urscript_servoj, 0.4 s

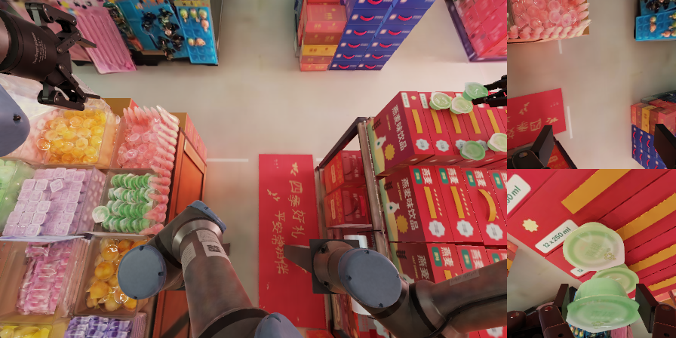R joints -131 -126 -73 -72 120 87, 537 -732 415, 31 39 -87, -77 64 1, 60. L joints -46 -54 -111 -84 70 -47, 381 317 686, 50 -1 -87, 87 -6 50, 88. Camera 74 -6 1017, 32 2 -95, 2 -100 -2
servoj([-2.2943, -2.1966, -1.2760, -1.2607, 2.0935, 1.5183]) # right
rq_move(79) # right
servoj([-0.7958, -0.9394, -1.9312, -1.4613, 1.2193, -0.8192]) # left
rq_move(0) # left

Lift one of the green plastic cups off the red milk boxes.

servoj([-2.2824, -2.1904, -1.2836, -1.2520, 2.0937, 1.5285]) # right
rq_move(121) # right
